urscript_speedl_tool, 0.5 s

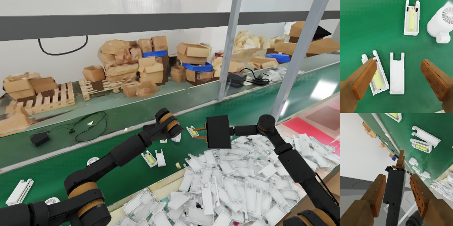R 116 481 576, -92 29 26, -2 64 -77, 26. L -58 540 602, -11 86 49, 98 0 22, 49. Base. Camera 654, 0 54 84, 100 1 0

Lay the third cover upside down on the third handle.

speedl(in_tool([-0.019, 0.052, -0.053, 0.00, 0.00, 0.00]), a=5) # right
rq_move(160) # right
speedl(in_tool([-0.058, -0.002, 0.079, 0.02, -0.02, 0.01]), a=5) # left
rq_move(84) # left
set_base([0.000, 0.000, -0.002])
